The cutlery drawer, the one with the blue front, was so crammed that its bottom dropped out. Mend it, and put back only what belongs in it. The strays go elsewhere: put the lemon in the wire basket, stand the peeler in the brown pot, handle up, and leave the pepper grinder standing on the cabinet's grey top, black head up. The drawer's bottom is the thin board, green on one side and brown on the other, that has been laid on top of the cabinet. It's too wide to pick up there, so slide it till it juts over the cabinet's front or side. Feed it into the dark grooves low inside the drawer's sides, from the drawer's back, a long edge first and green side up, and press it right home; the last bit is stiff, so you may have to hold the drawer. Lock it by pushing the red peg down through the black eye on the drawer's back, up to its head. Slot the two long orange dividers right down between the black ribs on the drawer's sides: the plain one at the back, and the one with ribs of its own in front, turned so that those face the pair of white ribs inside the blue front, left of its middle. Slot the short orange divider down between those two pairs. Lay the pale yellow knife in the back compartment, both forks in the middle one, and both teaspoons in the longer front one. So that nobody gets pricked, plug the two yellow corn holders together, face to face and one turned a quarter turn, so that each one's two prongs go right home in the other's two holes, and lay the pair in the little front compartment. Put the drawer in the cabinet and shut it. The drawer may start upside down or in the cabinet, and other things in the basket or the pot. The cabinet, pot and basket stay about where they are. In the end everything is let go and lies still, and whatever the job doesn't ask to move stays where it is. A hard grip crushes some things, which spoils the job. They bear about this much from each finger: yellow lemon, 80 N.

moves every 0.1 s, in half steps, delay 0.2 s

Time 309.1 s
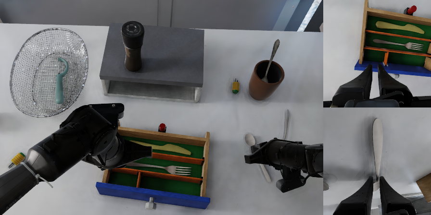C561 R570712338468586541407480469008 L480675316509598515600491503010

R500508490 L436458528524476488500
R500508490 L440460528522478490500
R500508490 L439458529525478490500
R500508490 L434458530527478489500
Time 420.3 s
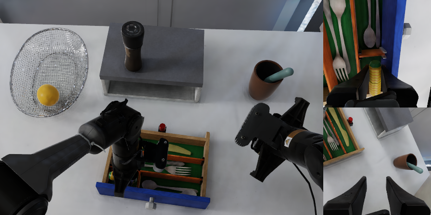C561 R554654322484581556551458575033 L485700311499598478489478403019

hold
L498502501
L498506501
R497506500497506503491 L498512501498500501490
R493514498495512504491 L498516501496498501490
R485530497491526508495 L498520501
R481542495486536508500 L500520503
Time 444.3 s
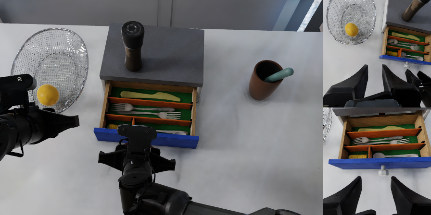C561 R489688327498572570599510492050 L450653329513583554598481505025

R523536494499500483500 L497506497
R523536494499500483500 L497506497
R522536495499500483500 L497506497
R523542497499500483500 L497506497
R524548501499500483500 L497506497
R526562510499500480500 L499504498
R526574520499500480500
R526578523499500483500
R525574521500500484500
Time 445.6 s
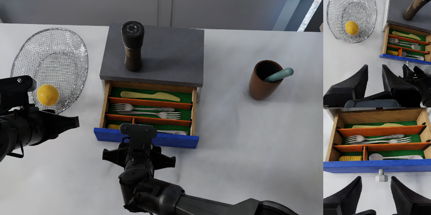C561 R491697332501571570599507491050 L449654328513583554598481506025

R520548509499498486500
R519548508499498486500
R518546509500498487500
R516542507500498487500
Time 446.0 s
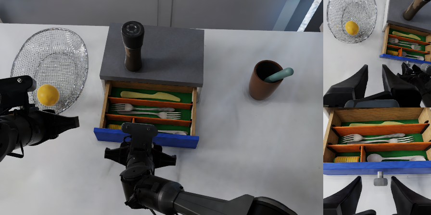C561 R491700334502572570599506491050 L449654328513583554598481506025

R515538506498500488500
R515534503498500488500
R516532500498498488500
R516532497498498488460
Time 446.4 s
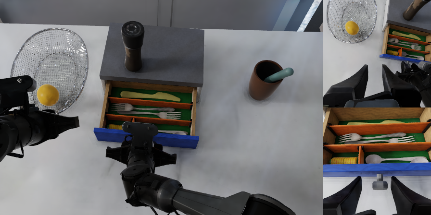C561 R492702336502571570599506491050 L449654328513583554598481506025

R516532497498498488460
R517532496500498487464
R509534492498496488482
R512542490496498488492
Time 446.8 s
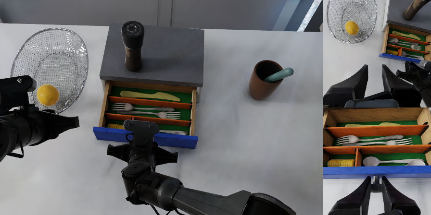C561 R492701337503570571599505490013 L449654328513583554598481506025

R512542490496498488500
R512542490496498488500
R511542488496498488500
R512542490496498488500
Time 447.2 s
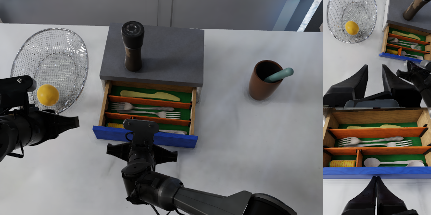C561 R492701337503570571599506490000 L449654328513583554598481506025

R512542490496498488500
R511542488496498488500
R511544488496498488500
R511542488496498488500
R511542488496498488500
R511544488496498488500
R511542488496498488500
R511542488496498488500
R511542488496496488500
R511544488496496488500
R511544488496498488500
R512542490496498488500
R512542490496498488500
R511542488496498488500
R511542488496498488500
R512542490496498488500
R511542488496496488500
R511542488496496488500
R511542488496498488500
R514542489496498488500
R512542490496498488500
R511542488496498488500
R512542490496498488500
R512542490496498488500
R512534486496498488540
R511524481496498488540
R512502470494498487540
R514476463496498488520
R517456461497498487506
R517450461500500487500
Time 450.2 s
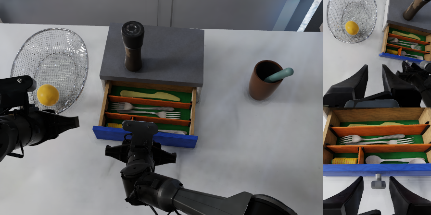C561 R491700335502571570599507491046 L449654328513583554598481506025

R518470468499500486500
R517484476499500486500
R516502485499500486500
R515512490499500486500
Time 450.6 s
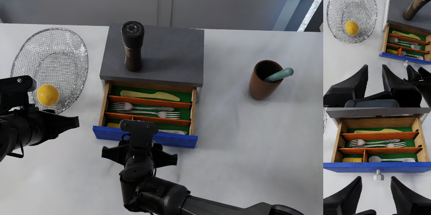C561 R491689330501571570599507491049 L449654328513583554598481506025

R514518492498500488500
R514518492498500488500
R514518492498500488500
R515518493498498488500
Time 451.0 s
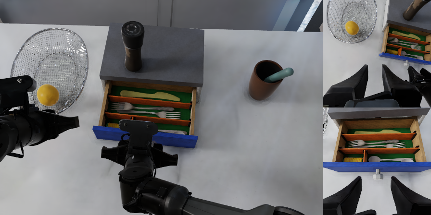C561 R491688330502571570599506491049 L449654328513583554598481506025

R513518494500498487500
R513518494500498487500
R513520494500500487500
R515520493500500487500
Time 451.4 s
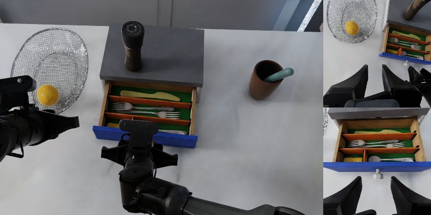C561 R491688330502571570599507491049 L449654328513583554598481506025

R513520494500500487500
R513520494498500488500
R513520494498500488500
R515520493500500487500
R516520495500500487500
R516520495500500487500
R516520495500500487500
R516520495500500487500
R516520495500500487500
R513520494498498488500
R510518497500498490500
R506516498499498493500
R506514498499498493500
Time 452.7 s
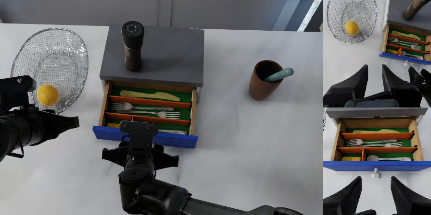C561 R492688329503571570599505490049 L449654328513583554598481506025

R506514498498500494500
R506514498498500494500
R504514499498498494500
R504514499
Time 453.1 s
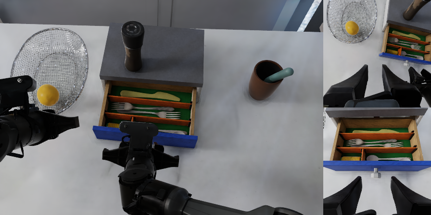C561 R492688329504571570599504491049 L449654328513583554598481506025

R504514499
R503524500
R503532503499500496500
R503550507
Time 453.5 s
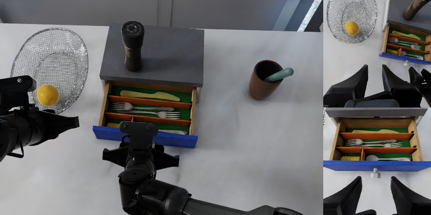C561 R492688329504571570600503491049 L449654328513583554598481506025

R502566512500502497500
R500572516
R501570517
R501554514
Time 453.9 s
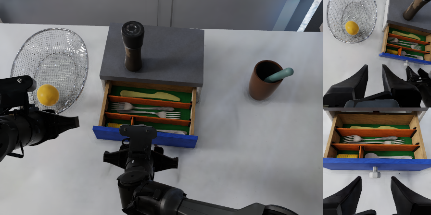C561 R492694330505571570600502491049 L449654328513583554598481506025

R504544515
R504538515
R505536516
R504532515
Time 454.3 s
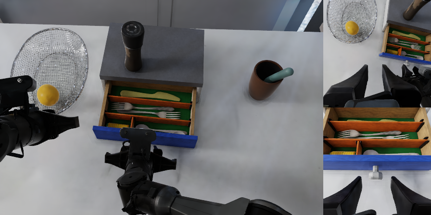C561 R492701332506571571599502490049 L449654328513583554598481506025

R504528515
R504526515
R501522514
R501520514
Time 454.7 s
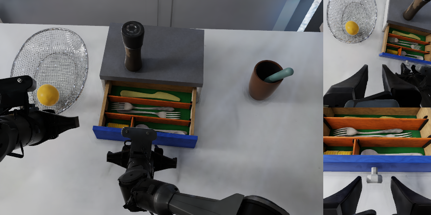C561 R493705334506571570600501490049 L449654328513583554598481506025

R500518513
R499514511
R496510508
R497508505
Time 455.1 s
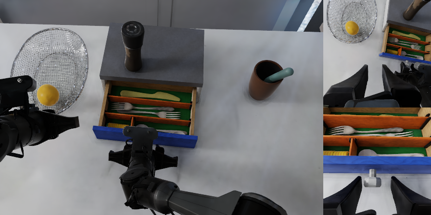C561 R494707335507571570600500490049 L449654328513583554598481506025

R497508505
R497508505
R498508504
R498508504
R497508505
R498508504
R498508504
R498508504
R498508504
R498508504
R498506504
R497504503
hold
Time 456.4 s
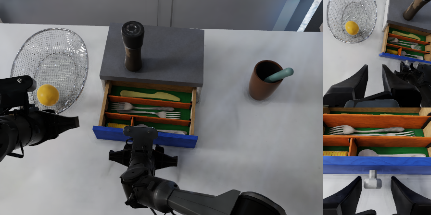C561 R493708336506571570600501490049 L449654328513583554598481506025

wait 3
R500498500
R500494500
R500490500
R500488500
R500490500500502500460
R503490500500502500460
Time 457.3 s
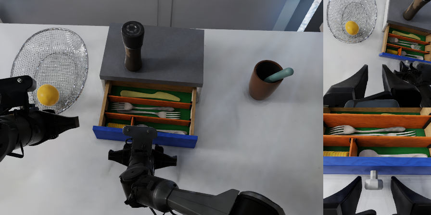C561 R493708336506571570600501490049 L449654328513583554598481506025

R504492499500502500465
R506494498499502498476
R506494498499502498475
R506494498499502498475
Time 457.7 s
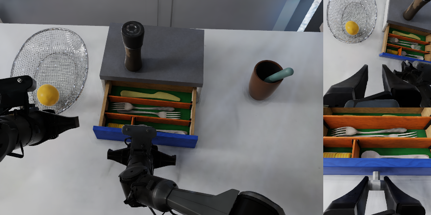C561 R492707336505571570600502491026 L449654328513583554598481506025

R506494498
R506494498
R506494498
R506494498
R506496498
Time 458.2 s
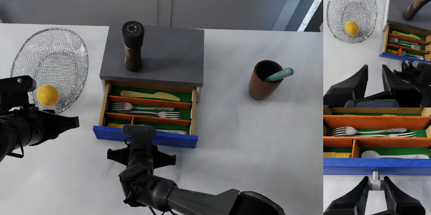C561 R492707336506571570600502491026 L449654328513583554598481506025

R504496499
R506496501
R506496501
R506496501
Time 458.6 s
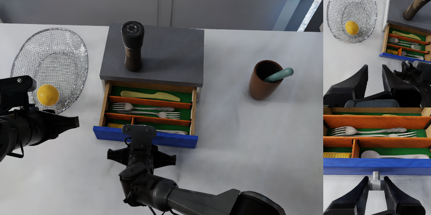C561 R492707336506572569600501490026 L449654328513583554598481506025

R506496501
R504496499
R506496501
R506496501
R504498499
R506496501
R506498501
R506498501
R506496501
R506496501
R506496501
R506496501
R506498501
R506498501
R503498500
R503498500
R504494502
R504490502499502498490
R504480502494500499490
R505472503492498499490
R506466508490498500490
R503464510491498502490
R503468529
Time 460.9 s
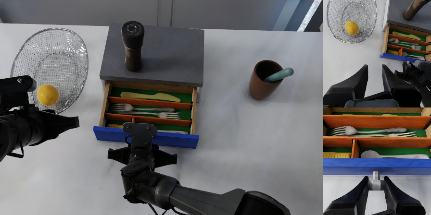C561 R493705335505575566600501491026 L449654328513583554598481506025

R505474547
R505480567
R505484580
R506486587
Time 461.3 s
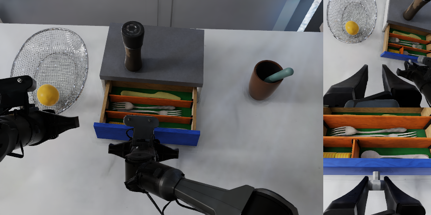C561 R494703337504578562600501492026 L449654328513583554598481506025

R506488587
R506490590
R507490592
R506490590506500501490
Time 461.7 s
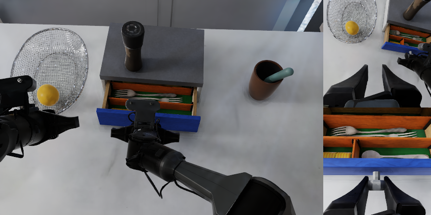C561 R494703348505578562600500492026 L449654328513583554598481506025

R507490589506500501490
R507490576507500502490
R506490565507500502490
R503490554507500502490
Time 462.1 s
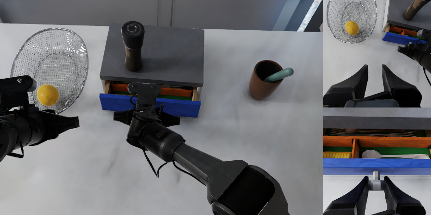C561 R495703360506578562600500491026 L449654328513583554598481506025

R504488550507500502490
R505488547507500502490
R503488546507500502490
R503488542507500502490
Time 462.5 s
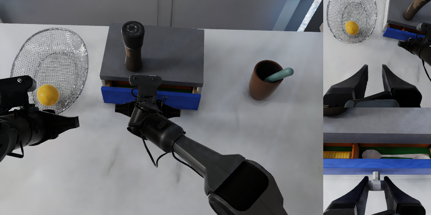C561 R496704365506578562600500491026 L449654328513583554598481506025

R503490536507498502490
R504490530507498502490
R503488529507498502490
R501490527507500502490
